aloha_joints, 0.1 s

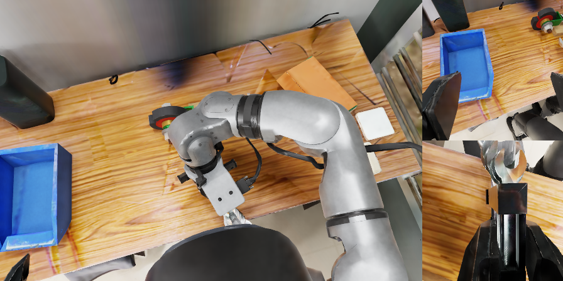R joints -97 -26 95 19 13 -47 78, 193 -22 61, -34 -12 -93, -27 96 -2, 20. L joints 41 64 106 -35 -63 85 -59, 156 284 236, 75 -31 -58, -34 -94 6, 80. Camera 87 15 698, 30 -8 -95, -27 -96 0
[0.710, 1.114, 1.849, -0.619, -1.096, 1.487, -1.028, 1.00, -1.688, -0.462, 1.666, 0.333, 0.230, -0.818, 1.362, 0.25]

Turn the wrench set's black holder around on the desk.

[0.710, 1.114, 1.849, -0.619, -1.096, 1.487, -1.028, 1.00, -1.700, -0.452, 1.656, 0.349, 0.245, -0.823, 1.366, 0.00]
